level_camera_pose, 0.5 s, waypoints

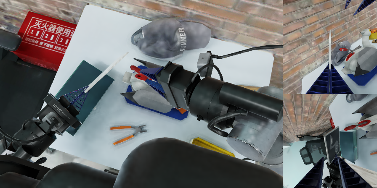R 13 561 196, -65 54 54, 35 84 -41, 35. L -157 660 191, 71 -5 70, 66 40 -64, 4. Camera 872, 0 97 26, 100 0 0
R503640299435554554535584459035 L461665298571495570566540436004

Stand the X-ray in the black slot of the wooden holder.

L468659302574498567549571449000
